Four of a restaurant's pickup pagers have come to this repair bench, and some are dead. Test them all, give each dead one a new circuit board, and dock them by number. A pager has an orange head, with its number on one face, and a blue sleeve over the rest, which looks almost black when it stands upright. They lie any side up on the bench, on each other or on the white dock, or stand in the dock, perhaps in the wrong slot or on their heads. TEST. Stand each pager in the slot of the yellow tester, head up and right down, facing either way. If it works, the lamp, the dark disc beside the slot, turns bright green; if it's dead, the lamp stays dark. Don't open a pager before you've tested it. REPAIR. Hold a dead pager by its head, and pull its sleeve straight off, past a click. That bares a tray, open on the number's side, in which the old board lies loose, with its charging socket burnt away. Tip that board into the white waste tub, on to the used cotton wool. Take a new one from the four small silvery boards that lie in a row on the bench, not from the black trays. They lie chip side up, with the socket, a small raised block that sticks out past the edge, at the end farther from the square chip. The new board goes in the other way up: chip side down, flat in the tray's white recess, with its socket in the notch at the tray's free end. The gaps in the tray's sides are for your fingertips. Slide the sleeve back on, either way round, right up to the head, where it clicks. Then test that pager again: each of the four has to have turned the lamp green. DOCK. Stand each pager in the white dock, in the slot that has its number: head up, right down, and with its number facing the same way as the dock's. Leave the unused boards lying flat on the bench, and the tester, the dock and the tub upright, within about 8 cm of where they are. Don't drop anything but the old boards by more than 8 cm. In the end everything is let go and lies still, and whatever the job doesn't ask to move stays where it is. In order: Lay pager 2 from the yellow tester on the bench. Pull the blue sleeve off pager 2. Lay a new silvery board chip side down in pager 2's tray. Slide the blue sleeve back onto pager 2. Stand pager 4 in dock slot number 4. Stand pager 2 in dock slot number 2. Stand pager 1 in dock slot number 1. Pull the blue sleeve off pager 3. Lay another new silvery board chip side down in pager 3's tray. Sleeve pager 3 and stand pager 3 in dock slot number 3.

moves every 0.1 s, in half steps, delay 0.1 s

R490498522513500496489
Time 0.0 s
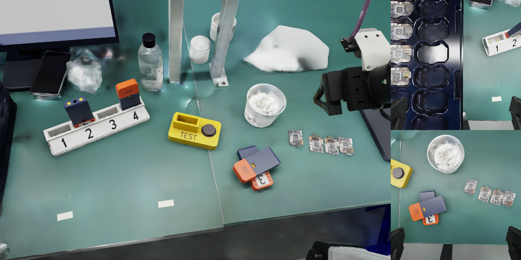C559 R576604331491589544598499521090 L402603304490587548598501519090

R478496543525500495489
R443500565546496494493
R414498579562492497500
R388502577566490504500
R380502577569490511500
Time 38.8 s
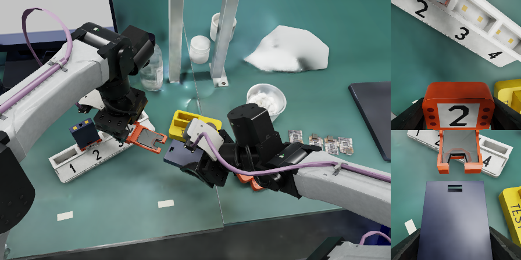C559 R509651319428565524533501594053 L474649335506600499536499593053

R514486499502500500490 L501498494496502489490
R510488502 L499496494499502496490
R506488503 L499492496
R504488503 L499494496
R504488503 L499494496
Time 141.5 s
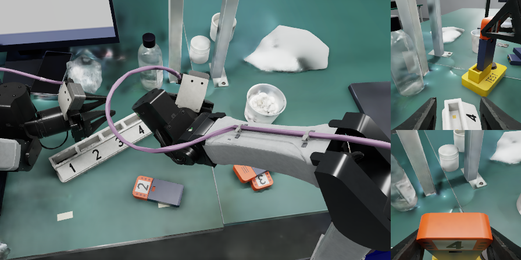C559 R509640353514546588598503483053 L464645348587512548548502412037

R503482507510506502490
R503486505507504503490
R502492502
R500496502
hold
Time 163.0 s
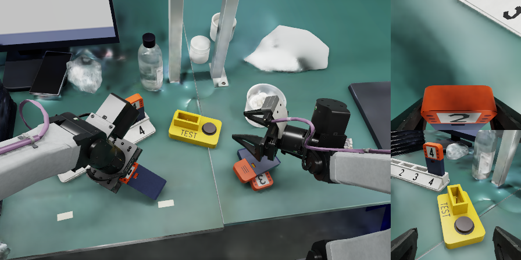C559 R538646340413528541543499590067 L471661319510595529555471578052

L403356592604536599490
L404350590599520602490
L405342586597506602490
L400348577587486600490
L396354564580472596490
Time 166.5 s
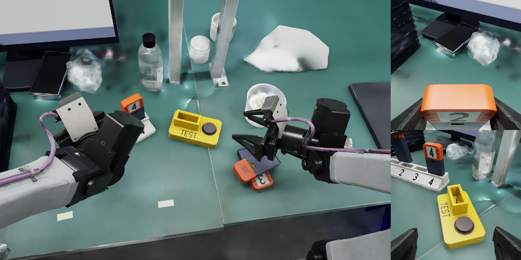C559 R538646340413528541543499590067 L448642336448540575581495558052

hold
L500502500500498498490
L498504500
L498506500503496496490
L498512498
L498518498498496498490
L498522498
L498528498493498503490
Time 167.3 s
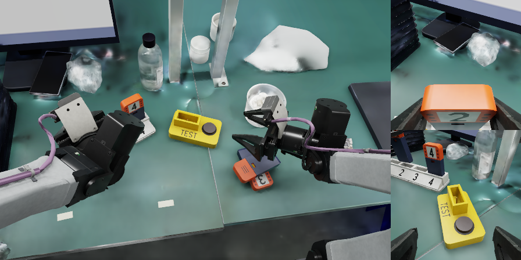C559 R538646340413528541543499590067 L448642336448540575580493560052

L498534498491500506490
L498542500488500508490
L498546500488500510490
L498554498486500512490
L498556498486500512490
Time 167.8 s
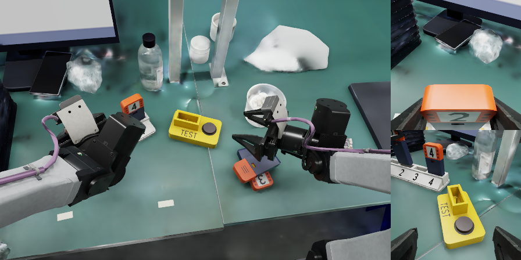C559 R538646340413528541543499590067 L448645336447542574580495560052

L498560498486500512490
L498562498483502513490
L500554498488502510490
L502542500490504508490
L504528503495504507490
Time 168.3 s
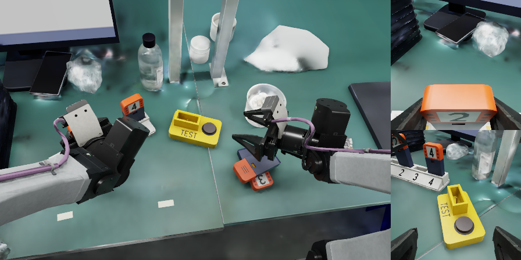C559 R538646340413528541543499590067 L448650337445542572579499561052

L503518505497504506490
L502520500
L500522498
L500524498
L500524498
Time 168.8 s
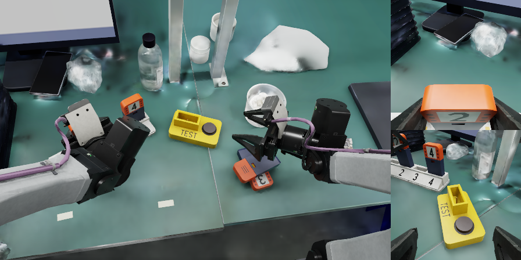C559 R538646340413528541543499590067 L448650337446541573580500560052

L498524498
L498524498
L498522498
L498520498
L498514498
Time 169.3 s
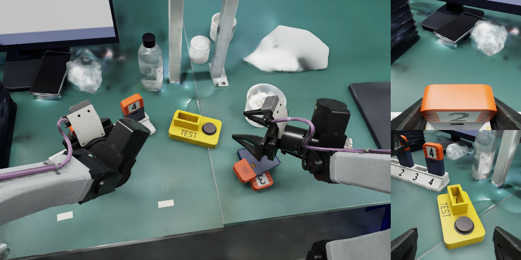C559 R538646340413528541543499590067 L448652337445541573580501560052

L498506498
L498504498
L498502498
L498502498
L498502498
L498502498
L498502498
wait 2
R507518493492506488513 L498502500500500500514
R517536487486512477512 L500500500500500500514
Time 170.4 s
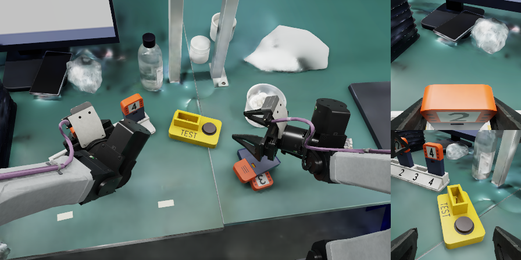C559 R539646340414529541543499590069 L448653337445541573580501559053

R527550475479516459507 L499500494500498498513
R535560464474518444500 L499498486502494498500
R540556459474512430500 L502490468502494498500
R541550455476506420500 L507482450500492500500
R550550448477494408500 L517450452494498501500
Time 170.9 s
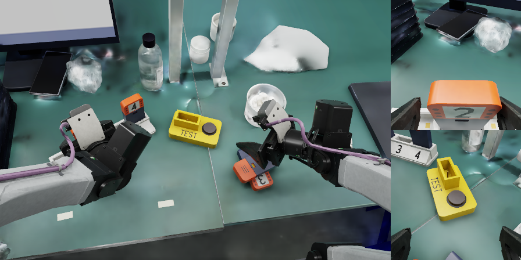C559 R544649338429552547551492586078 L448653335444541572580503561065

R562554442475486396500 L520418461487504504500
R570550444475472383500 L532396492477520492500
R573544447477460376500 L547394511467536480500
R569540456477448374500 L560420515459560468500
R566542462477442374500 L566444514454578461500
